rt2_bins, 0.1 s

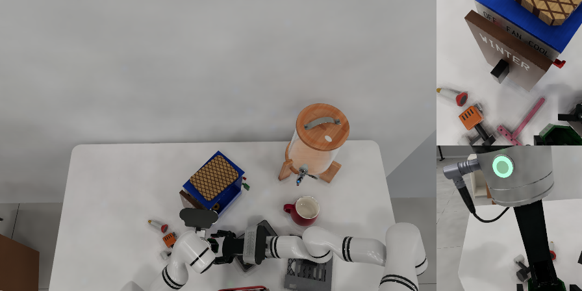R 295 51 138, 17 80 -58, 98 -21 1, 61. L 302 84 128, 25 -2 -97, -16 -99 -2, 5. Camera 55 46 1328, 44 -2 -90, -7 -100 -1

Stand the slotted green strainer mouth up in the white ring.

0 128 129 127 128 128 128 0 128 128 128 128 128 128 255
